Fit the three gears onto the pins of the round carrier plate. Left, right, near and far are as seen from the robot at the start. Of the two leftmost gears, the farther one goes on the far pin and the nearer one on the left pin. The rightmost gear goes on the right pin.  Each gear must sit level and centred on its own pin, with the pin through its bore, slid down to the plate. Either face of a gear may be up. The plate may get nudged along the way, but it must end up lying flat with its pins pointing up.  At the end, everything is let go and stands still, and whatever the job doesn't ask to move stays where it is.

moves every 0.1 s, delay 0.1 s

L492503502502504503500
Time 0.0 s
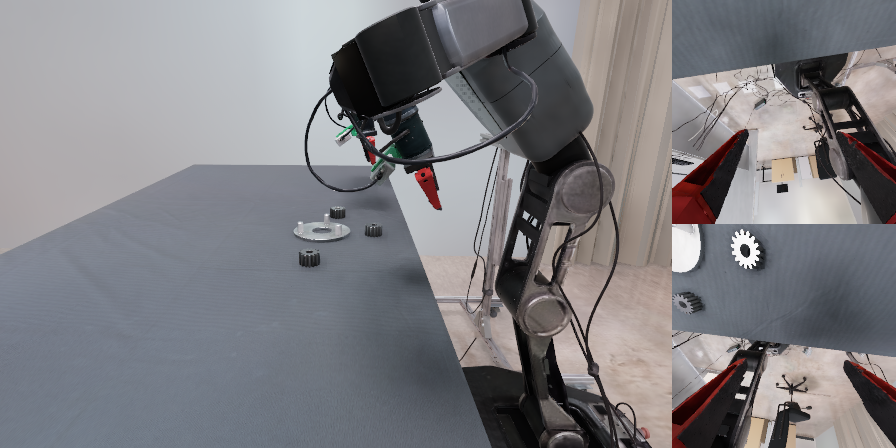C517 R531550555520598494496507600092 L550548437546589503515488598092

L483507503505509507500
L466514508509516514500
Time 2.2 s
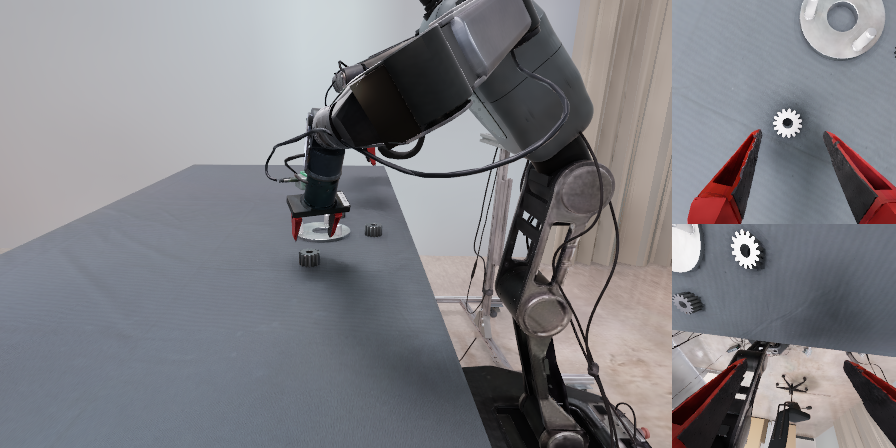C517 R531550555520598494496507600092 L491573449485591539593500536064

L497527509
L501524509
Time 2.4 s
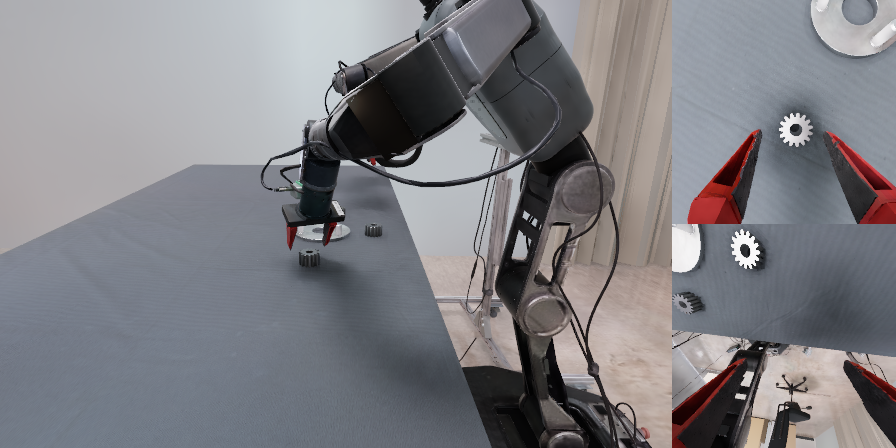C517 R531550555520598494496507600092 L489579450484591539593500538064

L502516507
L502511505
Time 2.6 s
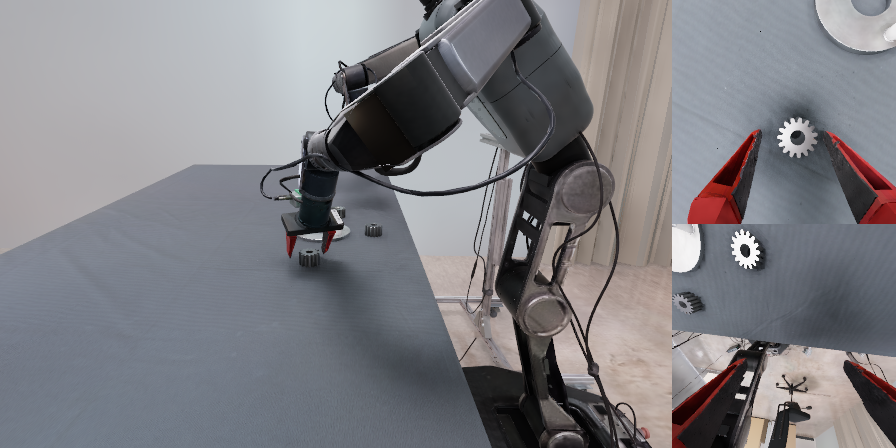C517 R531550555520598494496507600092 L490582451485591539593499538064

L501505504500500500460
L501502503500500500460
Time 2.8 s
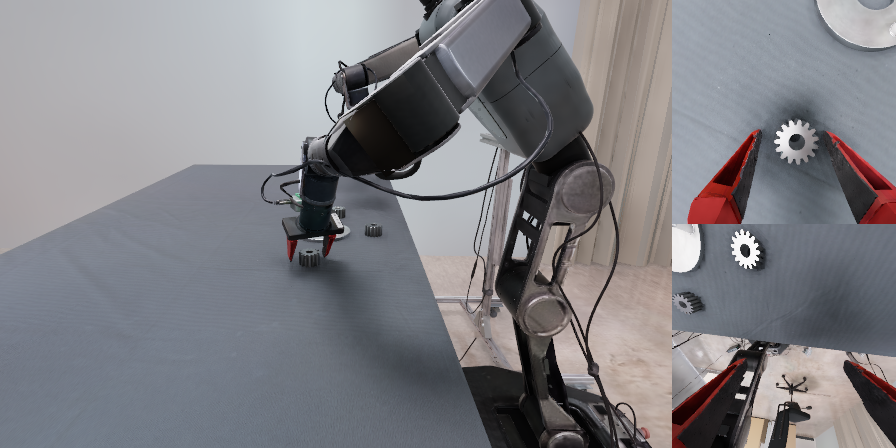C517 R531550555520598494496507600092 L490583452485591539593499537051

L501501503500500500460
L501500502500500500460
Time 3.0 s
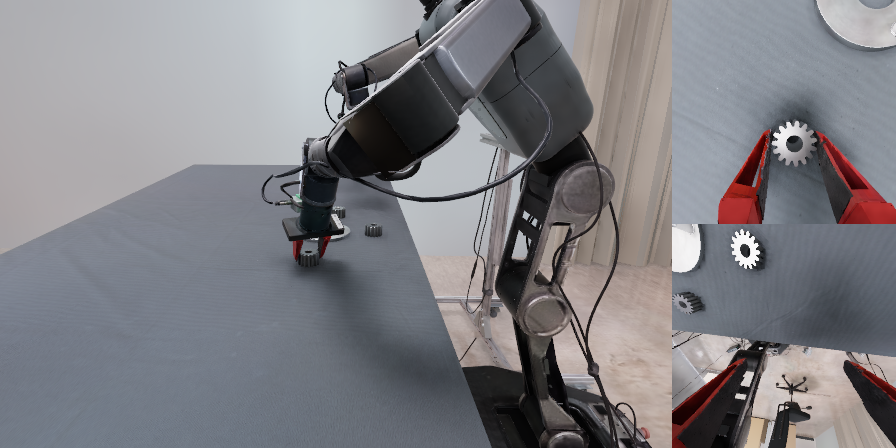C517 R531550555520598494496507600092 L490583452485591539593499537042

L501500502500501500460
L501500502500501500460
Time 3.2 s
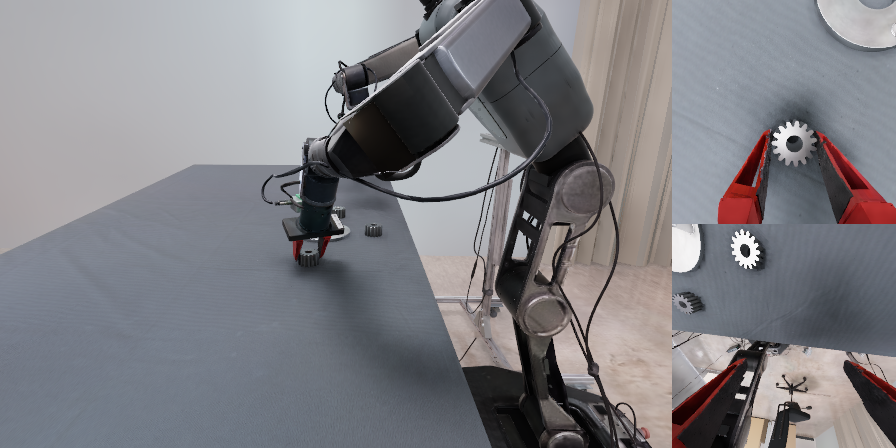C517 R531550555520598494496507600092 L490583452485591539593499537042

hold
hold
hold
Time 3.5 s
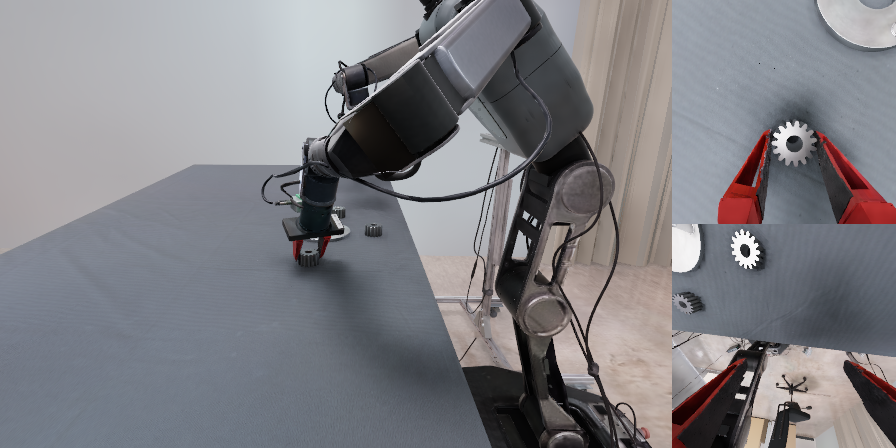C517 R531550555520598494496507600092 L490583452485591539593500537042

hold
hold
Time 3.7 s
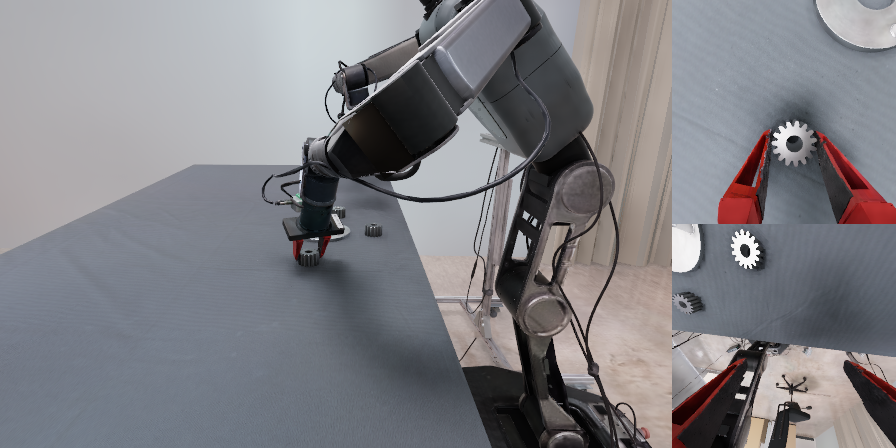C517 R531550555520598494496507600092 L490583452485591539593499537042

hold
L499493504
L498485507
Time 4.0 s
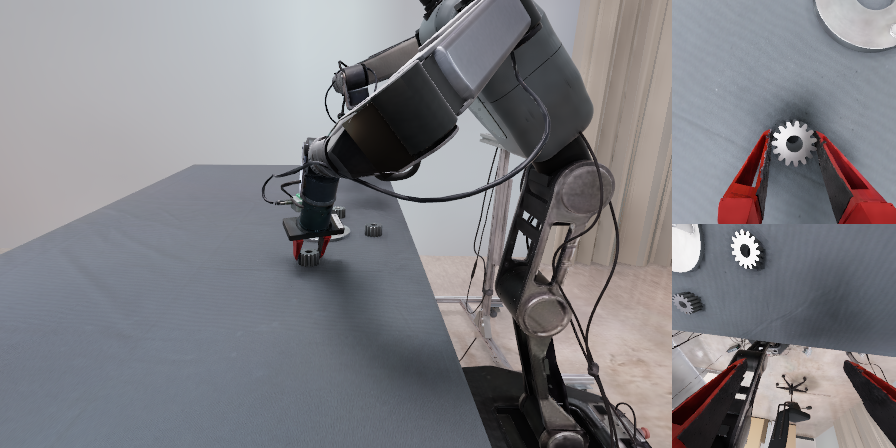C517 R531550555520598494496507600092 L490583452485591539593499537042

L495467518
L490451529
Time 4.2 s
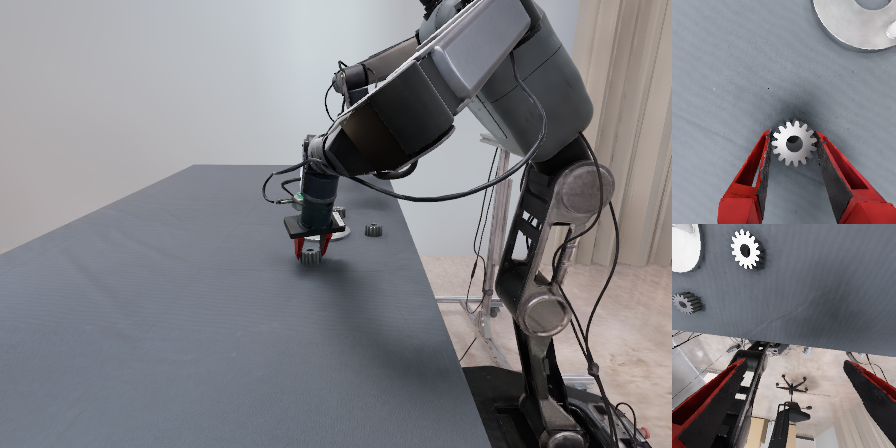C517 R531550555520598494496507600092 L491580454487592537592497538042

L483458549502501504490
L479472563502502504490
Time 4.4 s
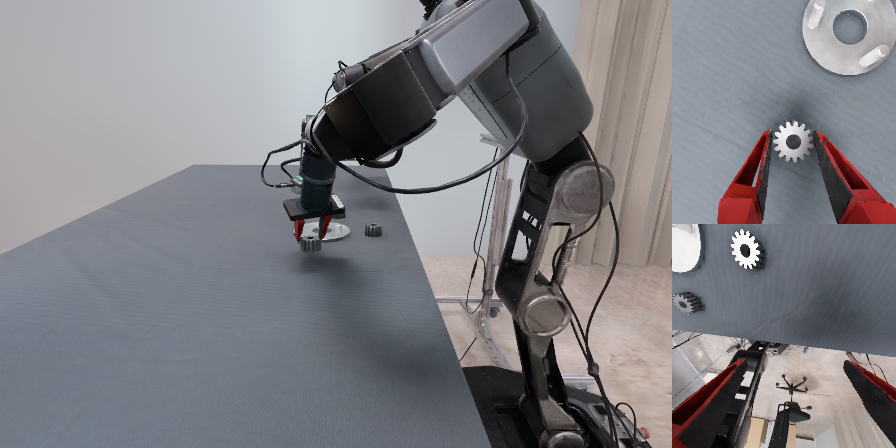C517 R531550555520598494496507600092 L488571461486591538592498539025

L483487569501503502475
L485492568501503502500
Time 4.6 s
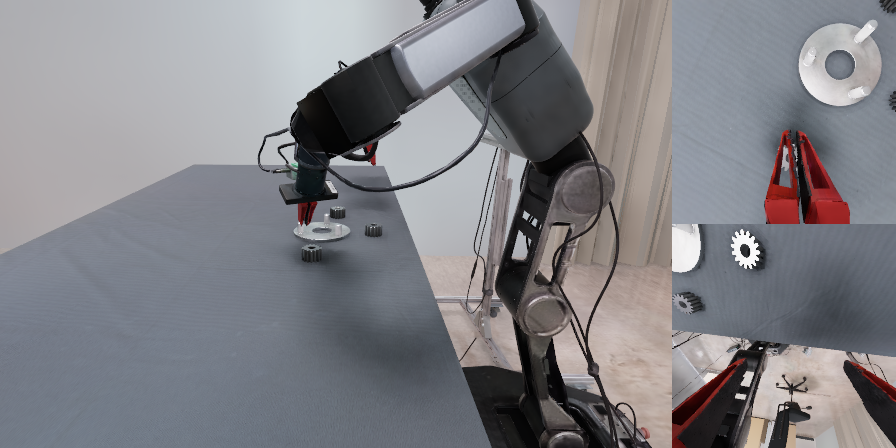C517 R531550555520598494496507600092 L485569473485591538592499539000

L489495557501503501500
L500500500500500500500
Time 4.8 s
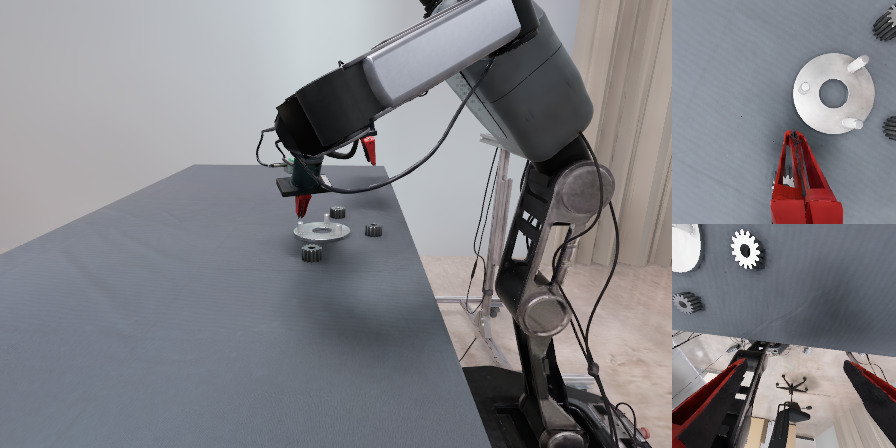C517 R531550555520598494496507600092 L483569484485591539593499537000

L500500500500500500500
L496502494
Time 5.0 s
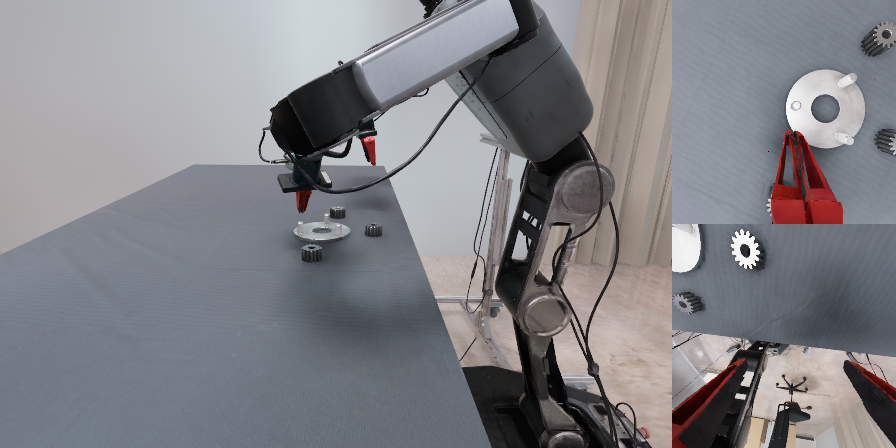C517 R531550555520598494496507600092 L484569482486591539593499538000

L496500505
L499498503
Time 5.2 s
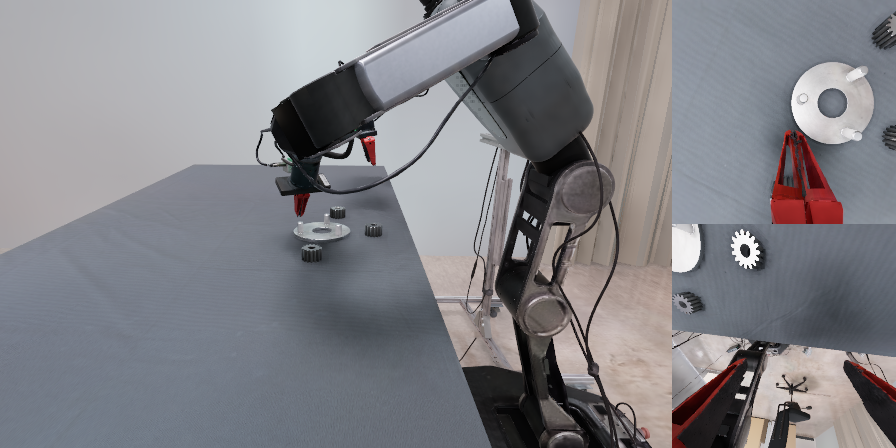C517 R531550555520598494496507600092 L483570484486591538593499537000

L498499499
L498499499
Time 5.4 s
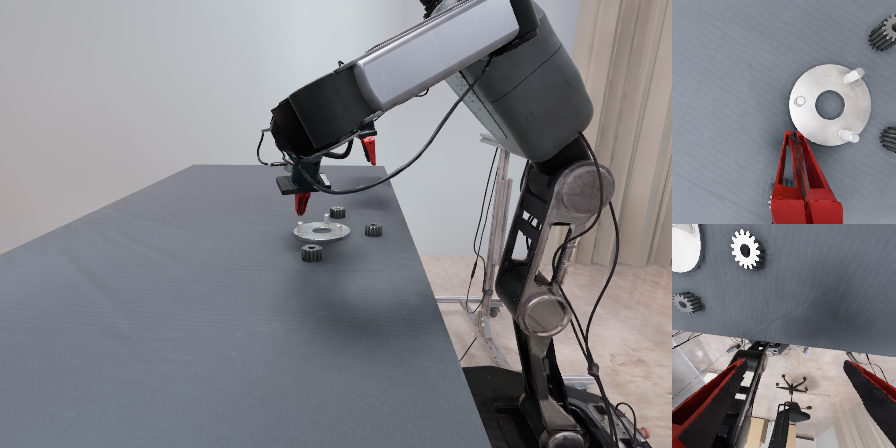C517 R531550555520598494496507600092 L483570484486591538593499537000

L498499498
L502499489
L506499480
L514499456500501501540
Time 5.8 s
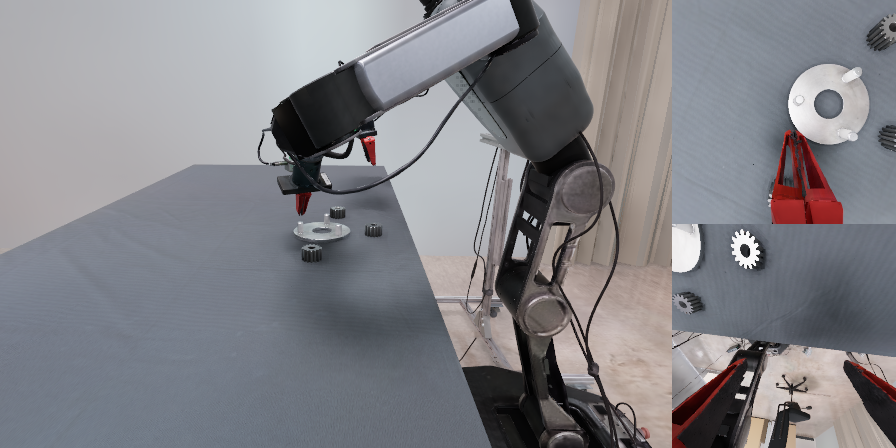C517 R531550555520598494496507600092 L485569482486591539593498537000

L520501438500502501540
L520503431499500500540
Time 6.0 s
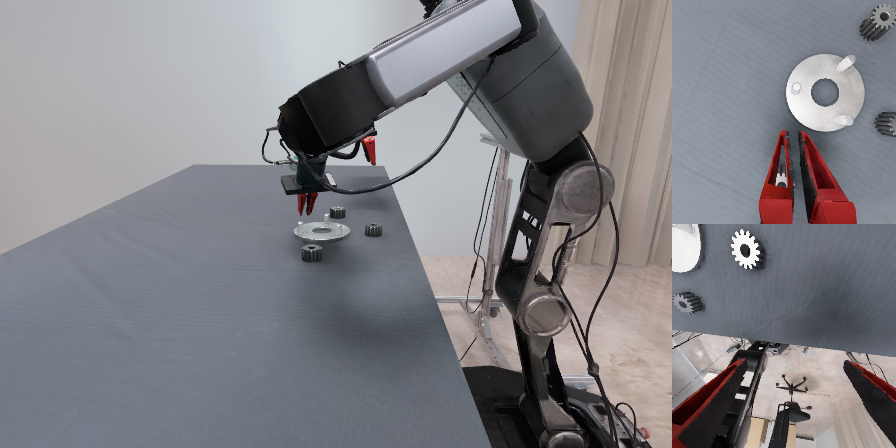C517 R531550555520598494496507600092 L489568474486590541594499533030

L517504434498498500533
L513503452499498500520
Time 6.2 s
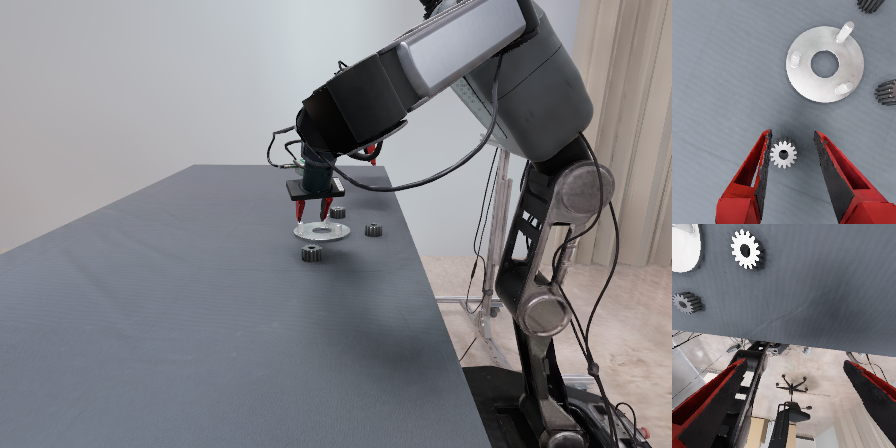C517 R531550555520598494496507600092 L492568462486590541595500533055

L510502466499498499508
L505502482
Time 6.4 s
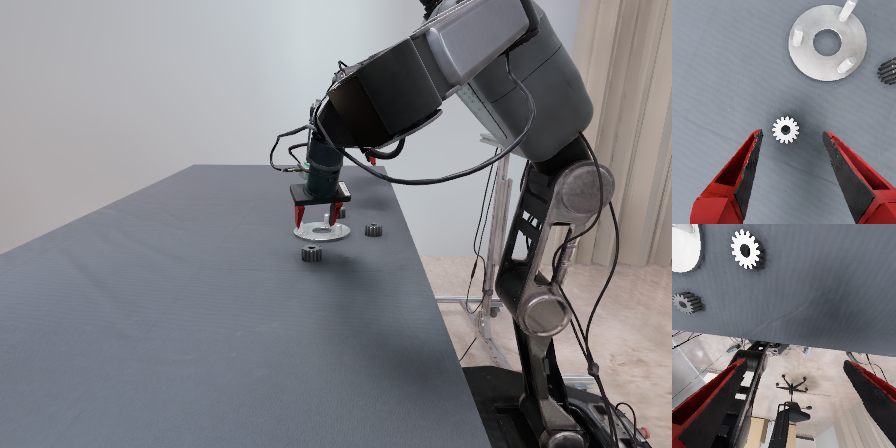C517 R531550555520598494496507600092 L494569456485590540594500534063

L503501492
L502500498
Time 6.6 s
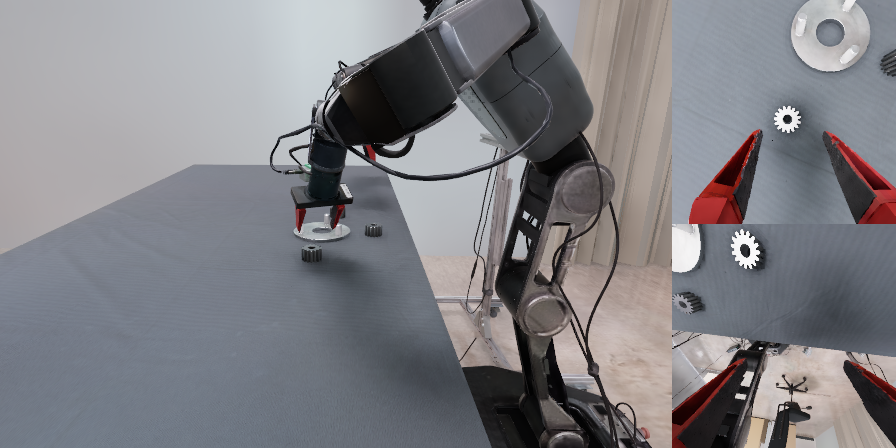C517 R531550555520598494496507600092 L494569454485591540594500535063

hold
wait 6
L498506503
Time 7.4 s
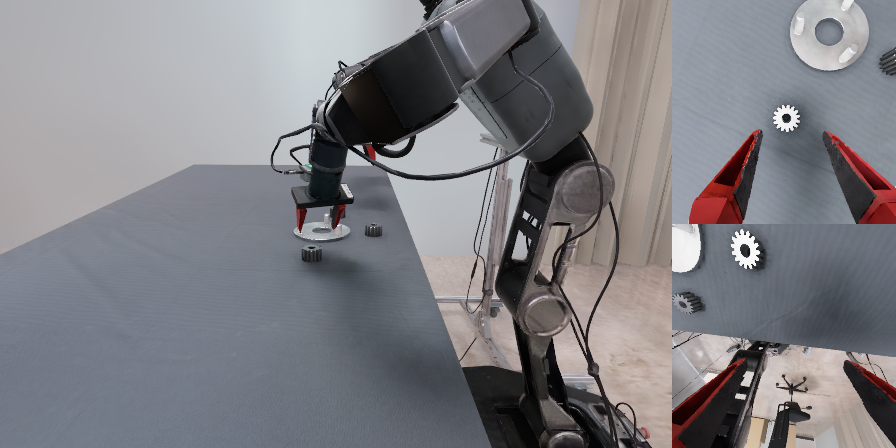C517 R531550555520598494496507600092 L494569454486591540594500534063

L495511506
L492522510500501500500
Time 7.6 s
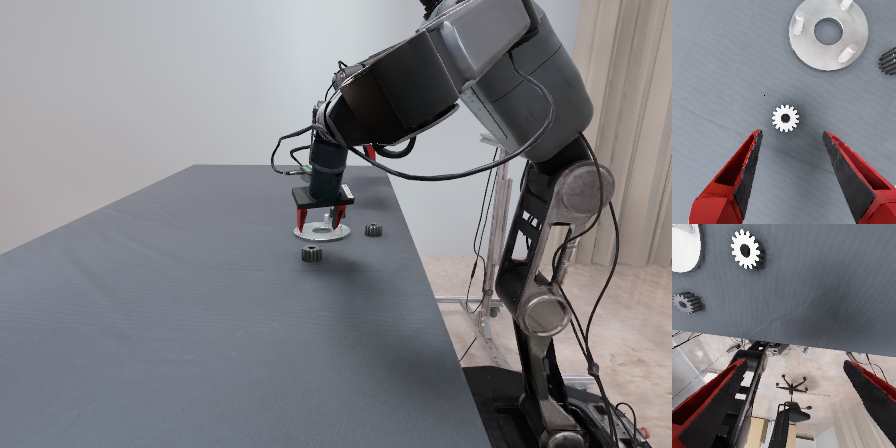C517 R531550555520598494496507600092 L494570454486591540594499535063

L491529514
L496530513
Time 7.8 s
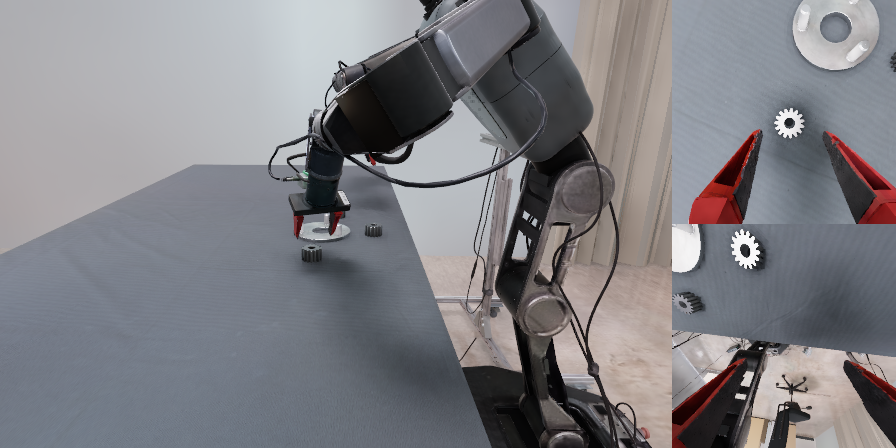C517 R531550555520598494496507600092 L492575456486591540594500534063

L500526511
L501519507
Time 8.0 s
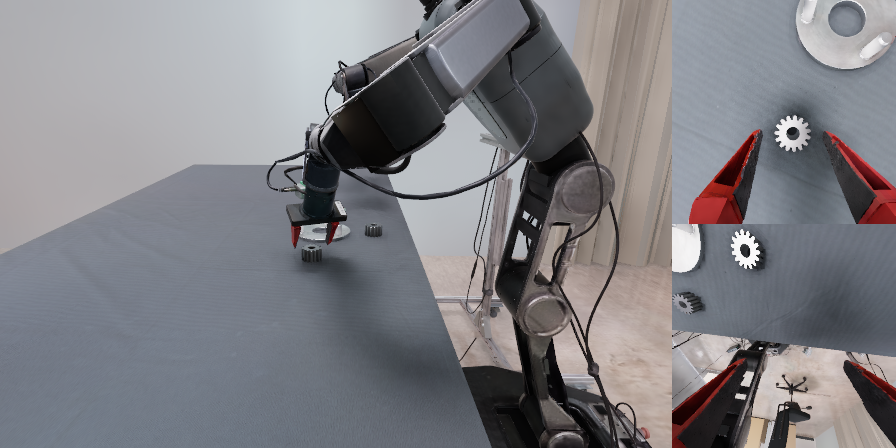C517 R531550555520598494496507600092 L491580458486591540594499534063

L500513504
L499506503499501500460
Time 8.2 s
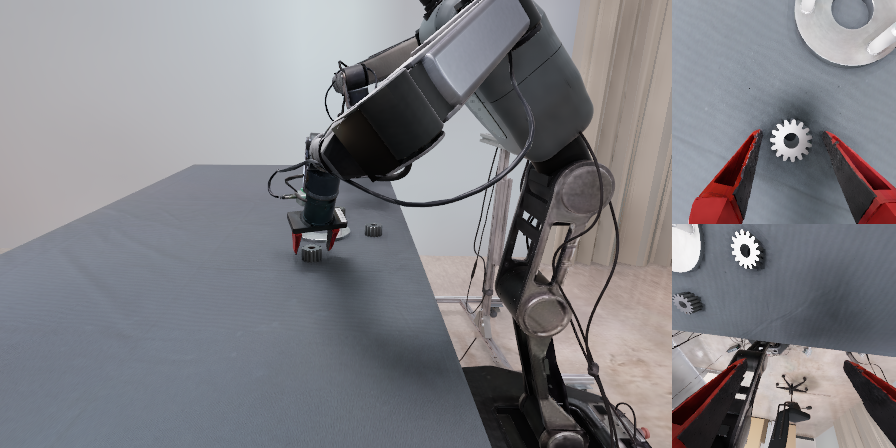C517 R531550555520598494496507600092 L492583458487591540594499533063

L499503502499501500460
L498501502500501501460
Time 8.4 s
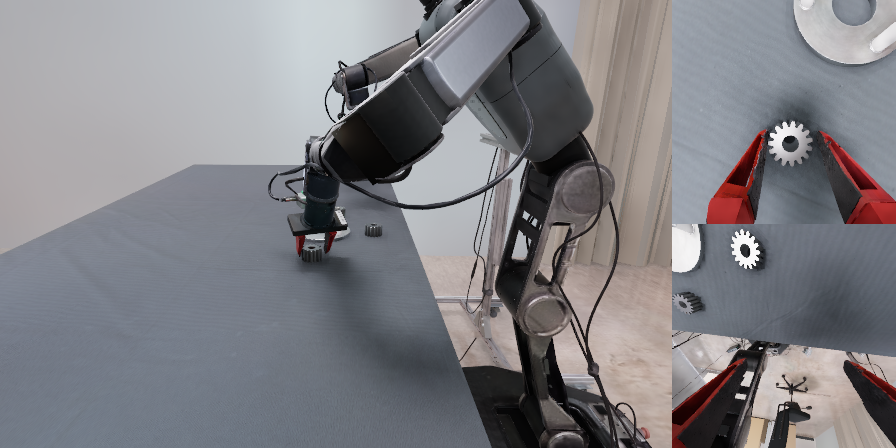C517 R531550555520598494496507600092 L492583458487591540594499533042

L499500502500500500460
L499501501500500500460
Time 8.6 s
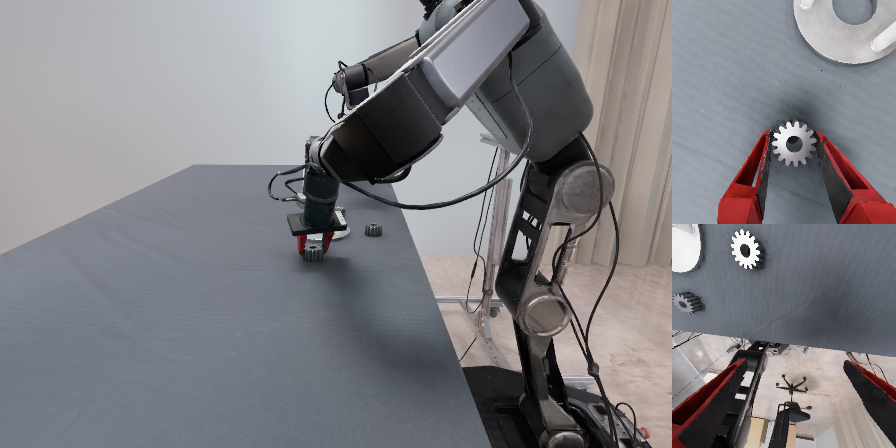C517 R531550555520598494496507600092 L492583459487591540595500532042

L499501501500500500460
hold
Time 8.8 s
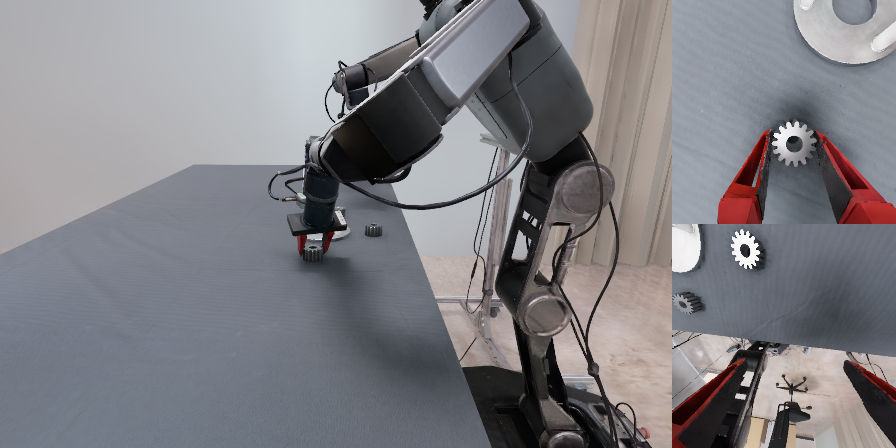C517 R531550555520598494496507600092 L491583459487591540595500532042

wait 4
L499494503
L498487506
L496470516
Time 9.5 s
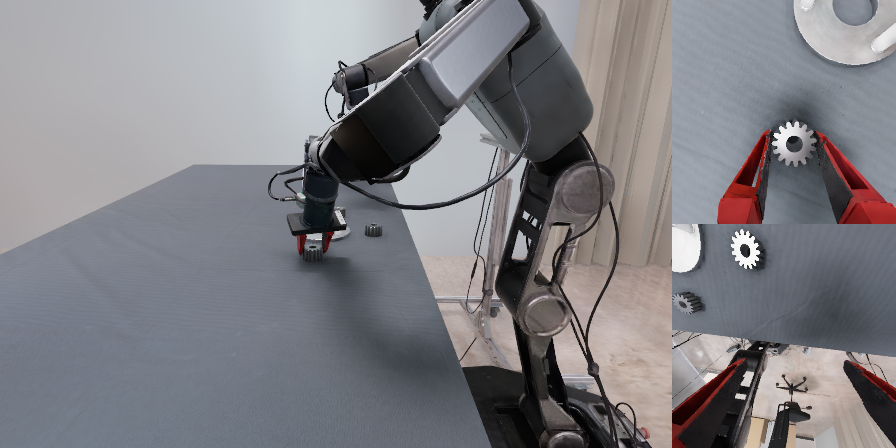C517 R531550555520598494496507600092 L492583459488592538594499533042

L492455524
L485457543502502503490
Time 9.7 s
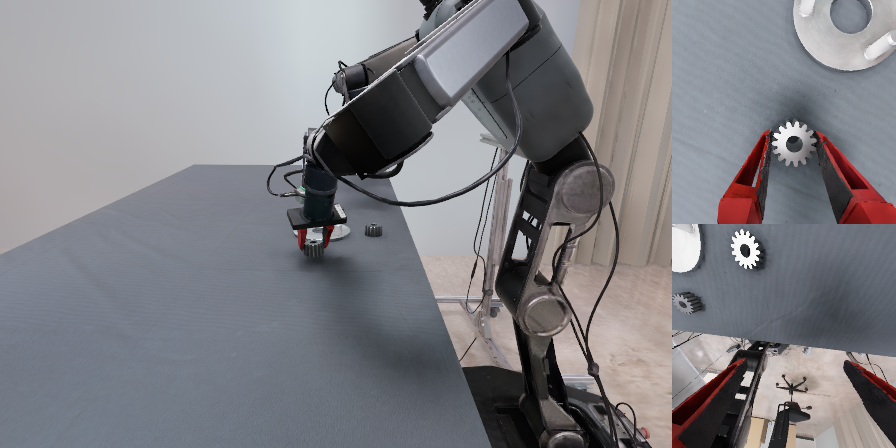C517 R531550555520598494496507600092 L491577462489592538594497534042

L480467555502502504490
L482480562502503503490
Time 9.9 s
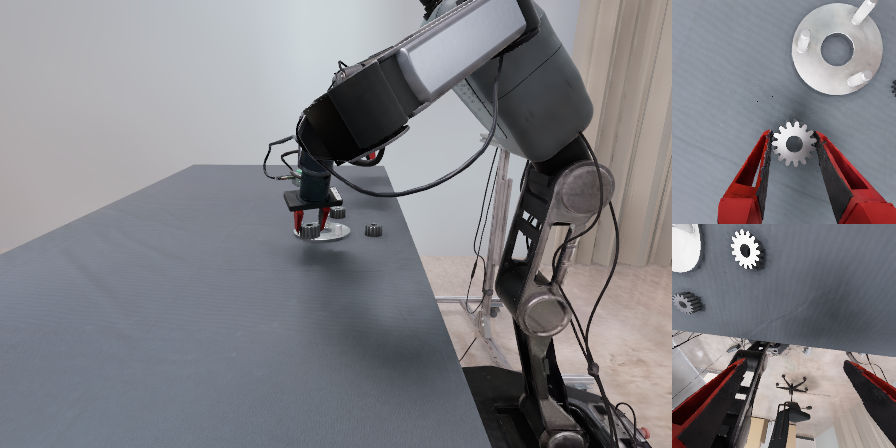C517 R531550555520598494496507600092 L488571470487592537594499535042

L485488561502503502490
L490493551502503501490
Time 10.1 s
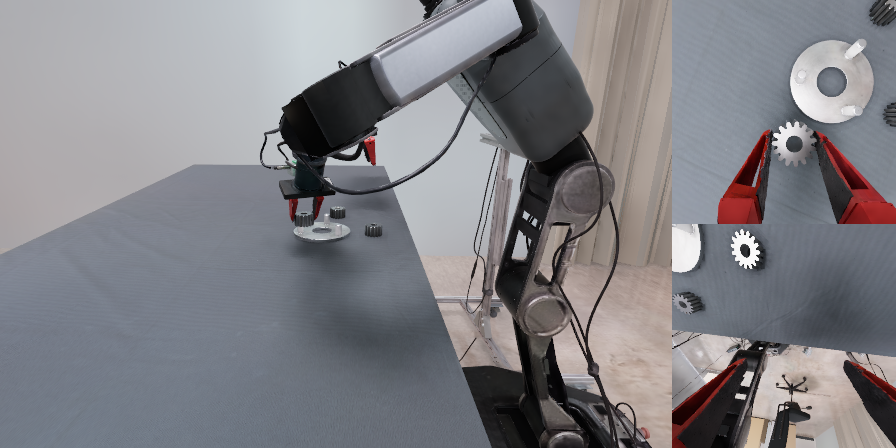C517 R531550555520598494496507600092 L485570481487592538594499535042

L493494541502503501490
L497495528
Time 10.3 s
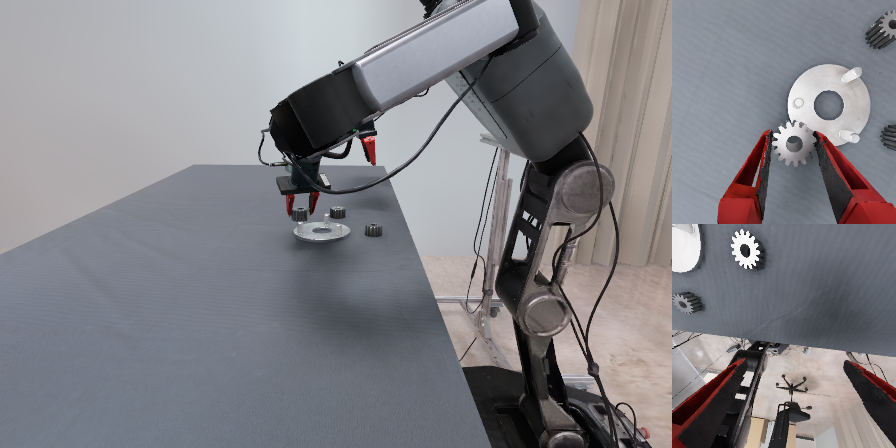C517 R531550555520598494496507600092 L483570488487591539594499533042

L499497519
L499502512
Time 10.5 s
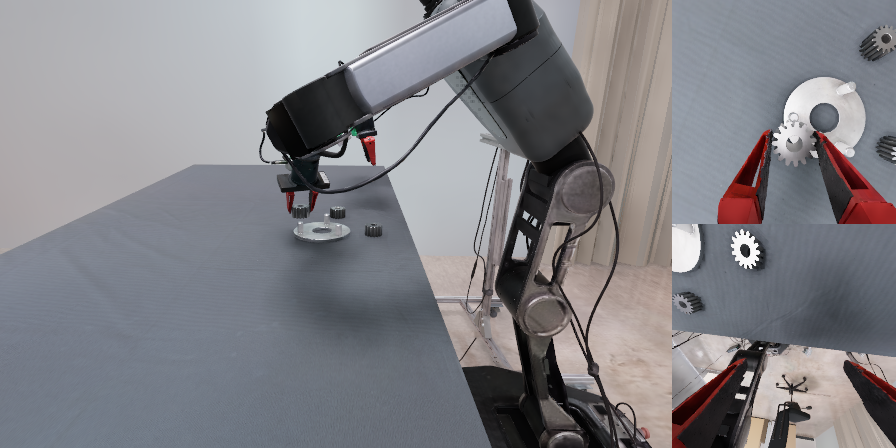C517 R531550555520598494496507600092 L483570492488591539595499533042

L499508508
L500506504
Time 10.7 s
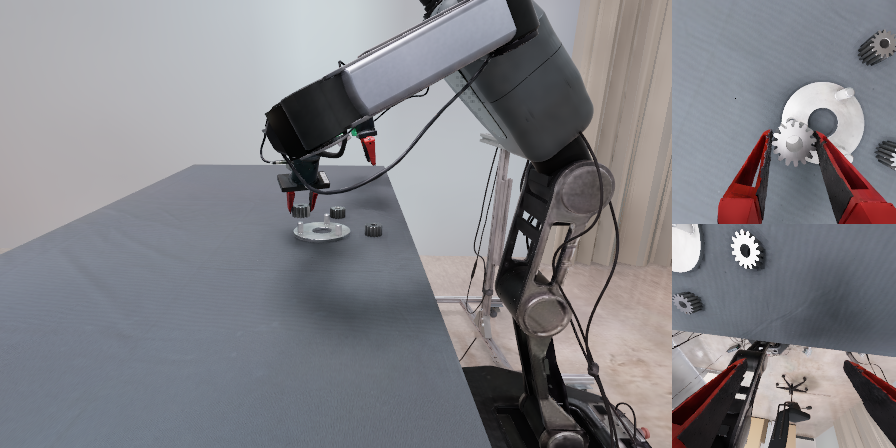C517 R531550555520598494496507600092 L483571493487591539594499533042

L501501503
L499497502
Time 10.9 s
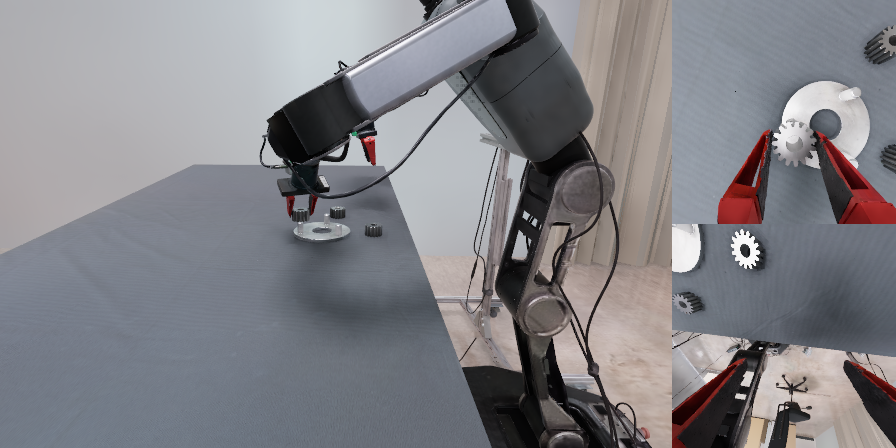C517 R531550555520598494496507600092 L483573493488591539594498534042

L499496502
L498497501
